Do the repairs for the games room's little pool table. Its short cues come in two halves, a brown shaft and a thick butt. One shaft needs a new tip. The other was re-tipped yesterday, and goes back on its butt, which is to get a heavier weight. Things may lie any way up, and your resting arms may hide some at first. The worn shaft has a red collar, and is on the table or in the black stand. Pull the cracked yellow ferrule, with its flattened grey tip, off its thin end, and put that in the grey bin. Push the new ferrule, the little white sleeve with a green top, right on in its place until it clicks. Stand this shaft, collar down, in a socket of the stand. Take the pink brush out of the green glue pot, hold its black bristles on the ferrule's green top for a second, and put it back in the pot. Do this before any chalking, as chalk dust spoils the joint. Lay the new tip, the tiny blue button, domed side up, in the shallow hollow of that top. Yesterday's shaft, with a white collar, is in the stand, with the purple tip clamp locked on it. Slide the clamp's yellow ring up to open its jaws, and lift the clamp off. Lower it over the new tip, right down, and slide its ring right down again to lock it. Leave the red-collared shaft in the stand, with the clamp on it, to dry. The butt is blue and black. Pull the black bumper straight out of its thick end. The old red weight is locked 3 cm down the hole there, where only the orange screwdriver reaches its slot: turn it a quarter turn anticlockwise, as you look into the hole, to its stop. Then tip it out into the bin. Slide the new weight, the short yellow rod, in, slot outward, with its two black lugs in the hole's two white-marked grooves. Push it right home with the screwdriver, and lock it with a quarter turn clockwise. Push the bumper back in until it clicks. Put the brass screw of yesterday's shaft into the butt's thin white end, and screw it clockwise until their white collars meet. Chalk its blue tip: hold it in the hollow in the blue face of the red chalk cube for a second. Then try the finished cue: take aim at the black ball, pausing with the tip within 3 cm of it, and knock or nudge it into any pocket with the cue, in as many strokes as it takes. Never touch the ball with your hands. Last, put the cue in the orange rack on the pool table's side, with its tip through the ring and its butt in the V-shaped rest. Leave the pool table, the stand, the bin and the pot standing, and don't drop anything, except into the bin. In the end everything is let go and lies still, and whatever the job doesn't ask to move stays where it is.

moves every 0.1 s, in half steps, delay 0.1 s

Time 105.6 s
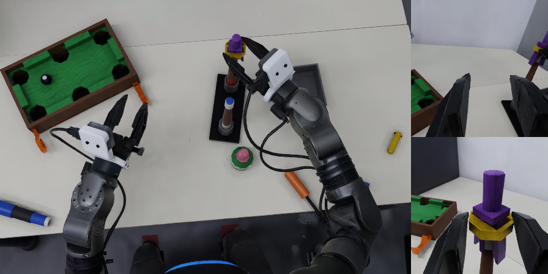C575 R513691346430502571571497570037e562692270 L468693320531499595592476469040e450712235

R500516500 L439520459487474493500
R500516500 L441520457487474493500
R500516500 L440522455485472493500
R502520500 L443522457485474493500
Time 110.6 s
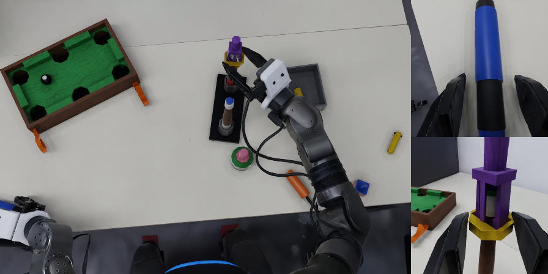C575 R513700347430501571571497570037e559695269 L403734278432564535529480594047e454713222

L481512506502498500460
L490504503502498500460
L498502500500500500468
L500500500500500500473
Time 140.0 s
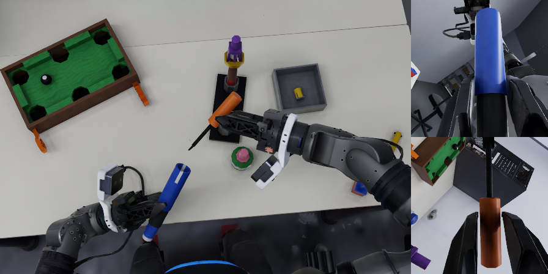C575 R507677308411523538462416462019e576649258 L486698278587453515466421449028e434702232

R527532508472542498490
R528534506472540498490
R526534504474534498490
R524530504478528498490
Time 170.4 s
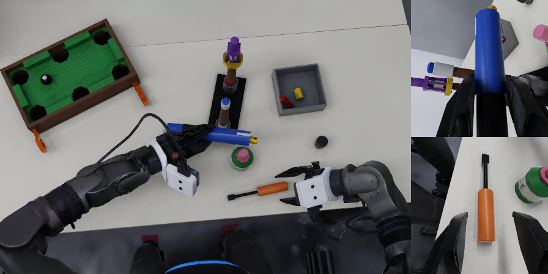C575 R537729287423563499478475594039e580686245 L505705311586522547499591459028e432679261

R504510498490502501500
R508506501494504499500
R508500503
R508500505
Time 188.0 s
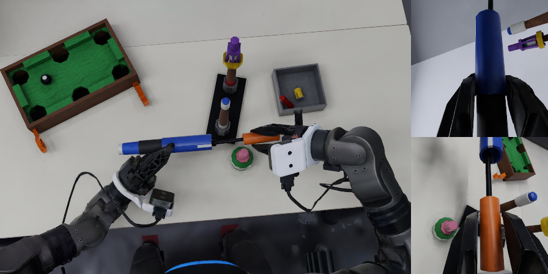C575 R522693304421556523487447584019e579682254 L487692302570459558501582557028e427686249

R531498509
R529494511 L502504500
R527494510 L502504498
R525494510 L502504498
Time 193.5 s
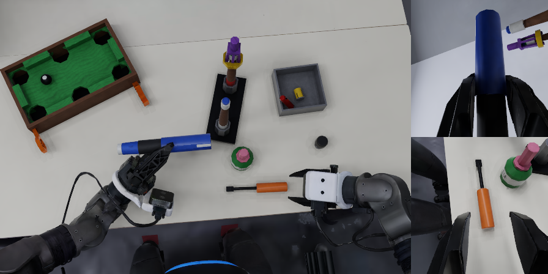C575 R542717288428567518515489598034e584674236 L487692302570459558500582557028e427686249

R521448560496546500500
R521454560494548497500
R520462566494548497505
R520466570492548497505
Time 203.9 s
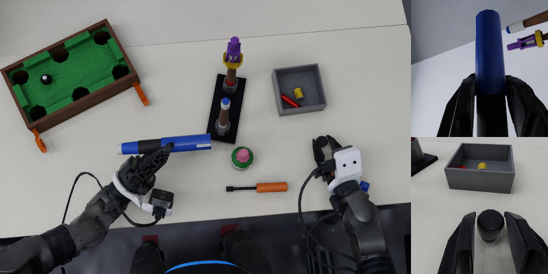C575 R560730314473533591596501528024e574696229 L487692302570459558500582557028e427686248

R500504500498500500477
R498504500498498500477
R500484500 L502510498486500495490
R500466500 L506520497471500487490
R498448500 L509526493459502482490
R497436506504502504490 L511526493458504480490
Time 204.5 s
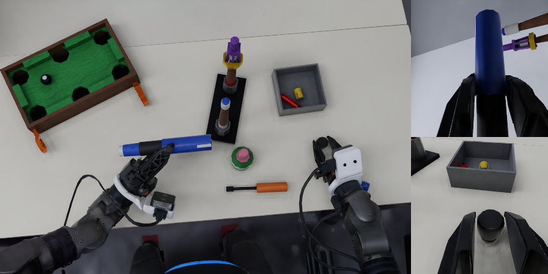C575 R560727314472535589596500530024e576694229 L487695302568464564505589546028e427686248

R486432505502500520490 L513526493458504480490
R476432504501498536490 L515528493458504478490
R461428505502496544490 L519526494460506478490
R454428502502494546490 L518526496460508476490
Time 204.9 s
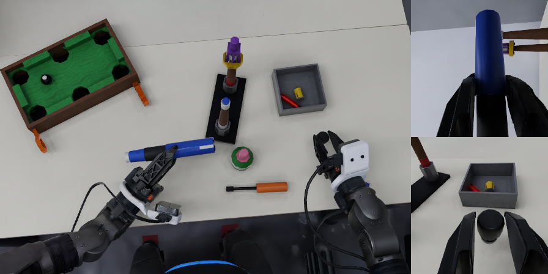C575 R557717314467531589594516530024e578691228 L489700301565472571516596523028e427687247

R444428501502492544490 L520524496460508474490
R440430499500492544490 L520524498460508474490
R458450500501494530490 L514516497473506482490
R454452500503492530490 L514514499476506480490
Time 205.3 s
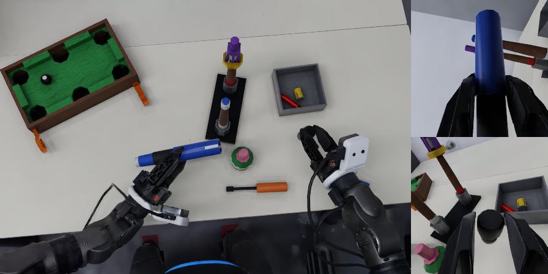C575 R547707314456522587586538533024e578690229 L492704301564479574530595501028e428689247

R446450499503490532490 L516516501474506478490
R454458498504492526490 L512514503479506482490
R450462496501490530490 L514514505478506480490
R442460495503488534490 L515516507474508476490
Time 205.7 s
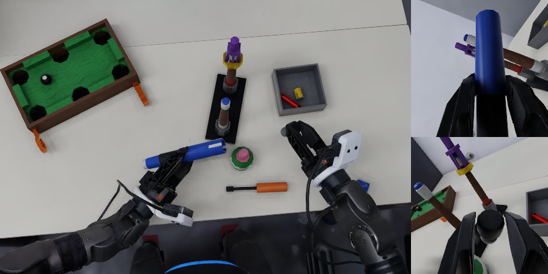C575 R540701313449514585577551538024e577692230 L494706302564481574540591488028e430691248

R432456494505486541490 L521518512471508467490
R437464491503486538490 L519516516475508468490
R455474492502488528490 L513512513482504476490
R462480493504488526490 L505504508491502487490
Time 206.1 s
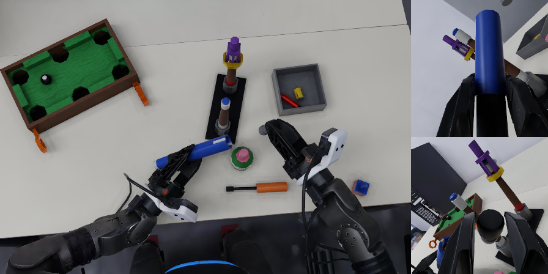C575 R529696312441502581562565544024e574697232 L498710304564482575554580473028e433694250

R464482493504488524490e477526506 L502498502497502494490
R468486495504490524490 L502496500
R474492496502492518490 L502496500
R480496496505492516490 L502496500
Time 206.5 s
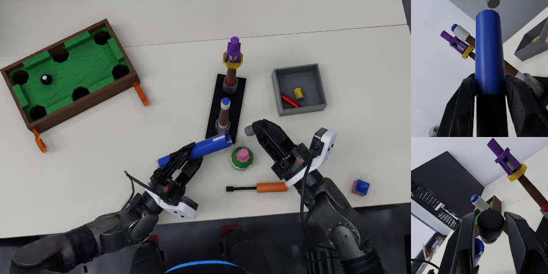C575 R524694311437492577550572548024e571701233 L497710304564482575555578472028e433694250

R482498494505492516490 L502496500
R482498494505492516490 L502496500
R482496494505492516490
R482496494505492516490
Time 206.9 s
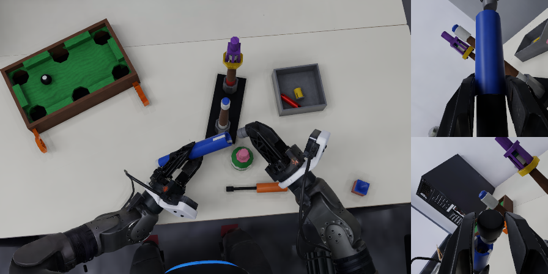C575 R521694310435485574540575552024e569703233 L498710304564481574556578471028e433694251

R490496497503494510490
R494494499503496506490
R496494500
R496494500
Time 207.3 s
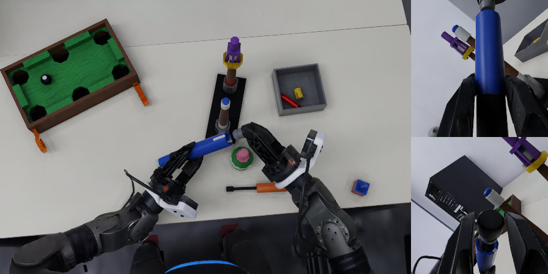C575 R520694310433481572536577553024e568704233 L498709304564481574556578471028e433694251

R498494500
R498494500
R498496500
hold
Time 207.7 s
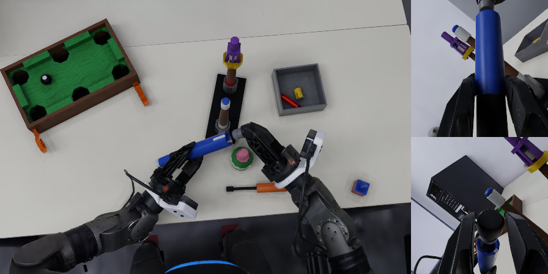C575 R520694310433480572536576554024e568704234 L498709304564481574556578471028e433694251

hold
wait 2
R496502496500502502490
R493506493
R491508489500504504490
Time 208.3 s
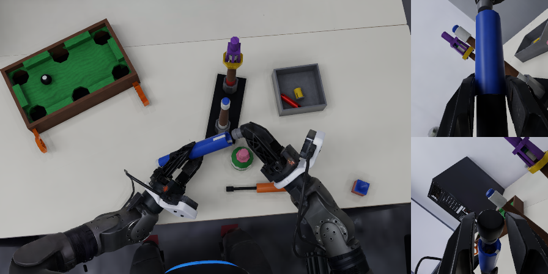C575 R519694310434479572535577554024e567704233 L498709304564481574556578471028e433694251

R491506489
R495504492
R496500496
R496500498
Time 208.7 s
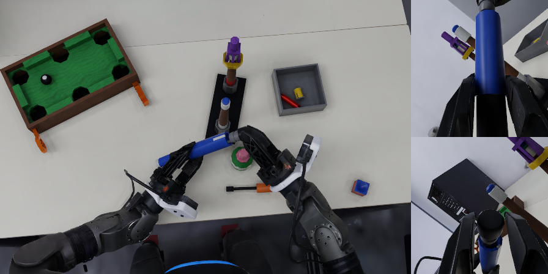C575 R518695309435479573535577553024e565705232 L498709304564481574556578471028e433694251

hold
hold
hold
hold
hold
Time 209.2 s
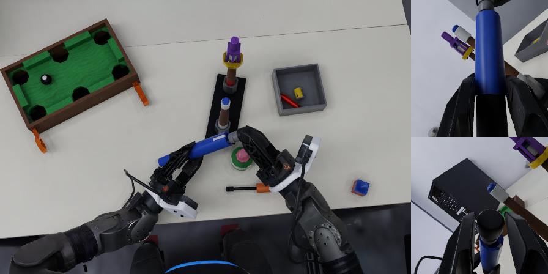C575 R518695309435479573535577553024e566705232 L498709304564481574556578471028e433694251

hold
R502502502500500496490
R502504504501498494490
R502504504
R502504502
R502502502
hold
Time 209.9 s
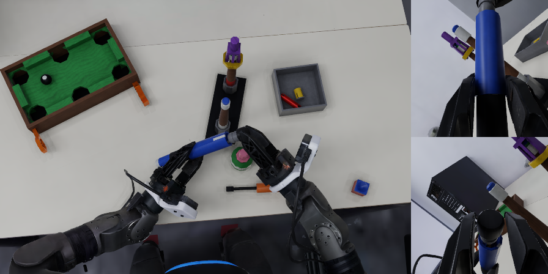C575 R518695309434480572536576554024e566705232 L498709304564481574556578471028e433694251

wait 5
R496504500
R490506497
R486508497498498498490
R482508496
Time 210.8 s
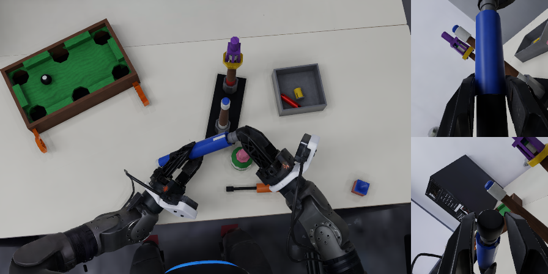C575 R517696309434481572537576554024e566705232 L498709304564481574556578471028e433694251

R482508496
R482508494
R482508494500498500490
R482510496
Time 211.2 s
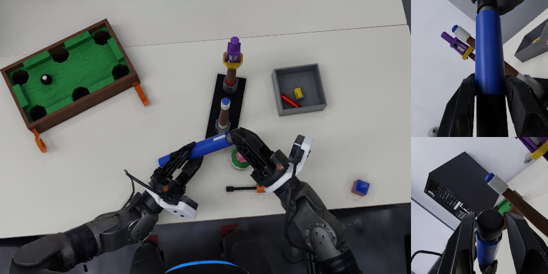C575 R515697309433481572537576554024e564706233 L498709304564482574556578471028e433694251

R480510494498496500490
R480512494
R486508495
R490506497
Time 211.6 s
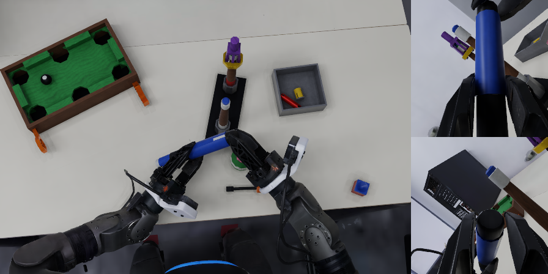C575 R513698309433481572537576554024e563707233 L498710304564482575556578471028e433694251

R490504495
R490504495
R490504495
R490504495
R492504495
R492504495
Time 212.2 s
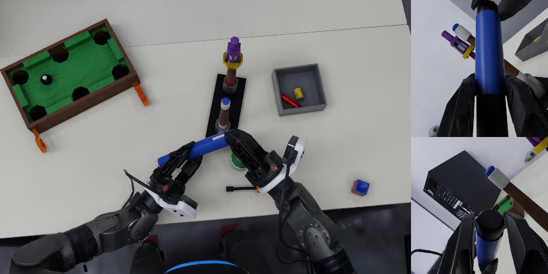C575 R513698309433481572537576554024e563707233 L497710304564482575556578472028e433694251

R494502496
R496502496
R496502496
R496502496
R496502498
R496502498
R496502498
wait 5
R498502498498498500517
R498502498498498500517
R498500498500498500513
R517488512506508501500 L492506505500494504490
R515490511504506500500 L492506505500494504490
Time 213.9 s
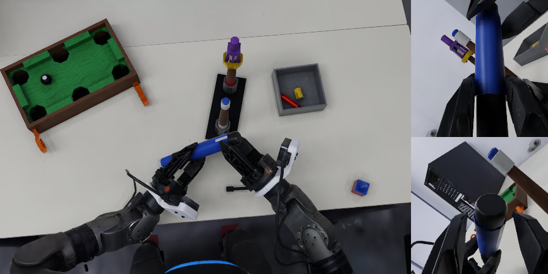C575 R511700307430483570535577554039e563707233 L499709304565481574556578471028e433694251

R509494507 L494504503
R506496504 L496502500
R504498502
hold
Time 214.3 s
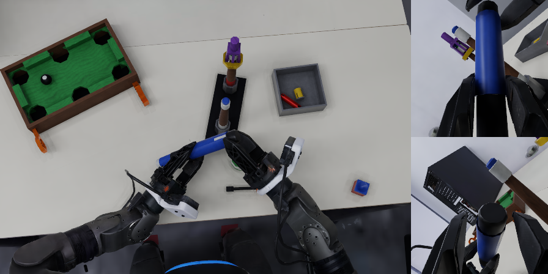C575 R512699308431483571536576554039e564707232 L498709304564482575555578472028e433694251

R517504483
R531508467
R535506463503498494500 L474484504499492494490
R529500470507496487500 L449468508497482488490
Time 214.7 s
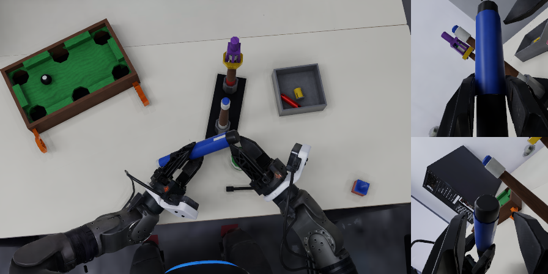C575 R516701303431485571538576553039e566705229 L497709304563482575556578472028e432693250

R518498481507498489500 L453466508497484488490
R513504491510496479500 L460462521497482484490
R510510499513494469500 L455460536497478484490
R508510501508494475500 L463472529497482488490
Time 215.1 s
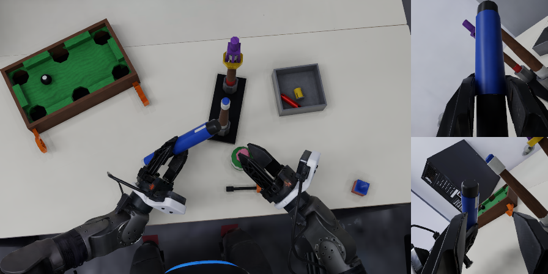C575 R519701301428489568544568558039e569701227 L488703307552478583565573478028e430691248

R505514506508496475500 L468474541497482488490
R507520513509496469500 L471472556497480486490
R509520511506496472500 L475478552497482488490
R509524517507496468500 L483490531498490496490
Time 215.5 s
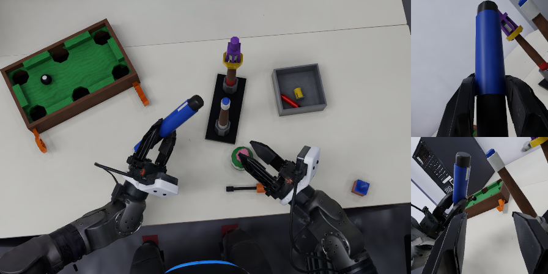C575 R519703303424496565552557564039e572699230 L483699315540477589573566484028e430690249

R508528523509496465500 L493496513
R507532531512494457500 L497496508
R507540533510494457500 L497496506
R503542534510494455500 L497496506
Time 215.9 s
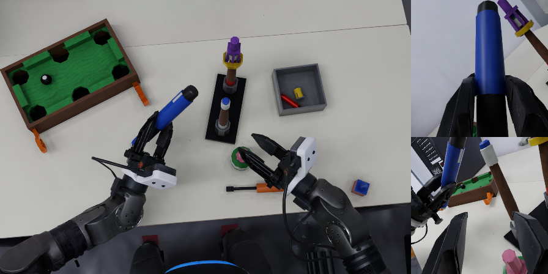C575 R520706307422508562559540570039e574698236 L482699316539477589573566485028e430690250

R503542534510494457500 L500496504
R504530524505498468500 L500498504
R504526520504498472500 L500498502
R502524520504498474500
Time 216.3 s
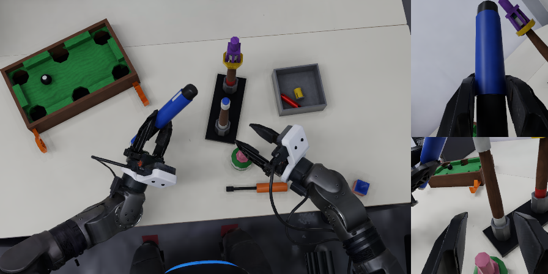C575 R519710312422520560563524574039e574697242 L482698317539477589573567486028e430690250

R502522522506498472500
R505520516504500480500
R503516514504500480500
R501514516506500480500
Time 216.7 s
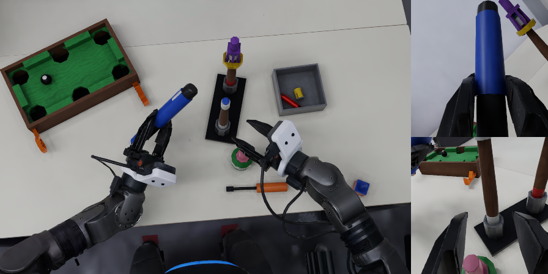C575 R518712314424527559563514576039e574696246 L482698317539477589573567486028e430690250

R499514516506498476500
R501514516506498476500
R503512514504500482500
R505508510503502490500
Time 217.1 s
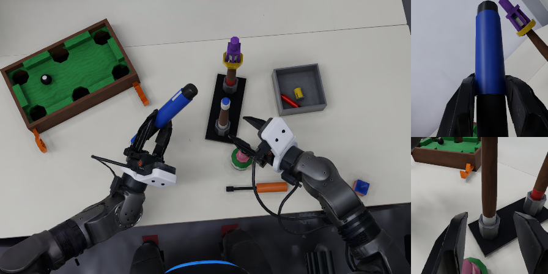C575 R516714316425533558562504578039e574695249 L482698317539477589573567485028e430690250

R509506507501502494500
R509502507
R509502507
R507500507
